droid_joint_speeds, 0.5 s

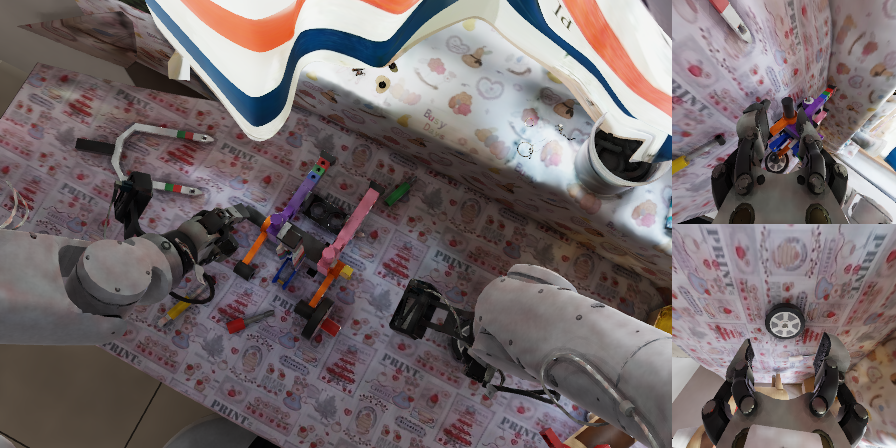R joints 26 -96 -68 -93 11 -11 25, 354 -86 51, 0 -1 -100, 100 4 0, 87. L joints 40 -17 10 -115 -73 -3 32, 342 283 53, 65 -18 -74, 70 -24 68, 33. Camera 202 52 1030, 20 11 -97, 46 -89 0

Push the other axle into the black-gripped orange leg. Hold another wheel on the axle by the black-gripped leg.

[0.00, 0.00, 0.00, 0.00, 0.00, 0.00, 0.00, 0.27, -0.16, -0.13, 0.04, -0.13, 0.21, 0.76, 0.34, 0.72]
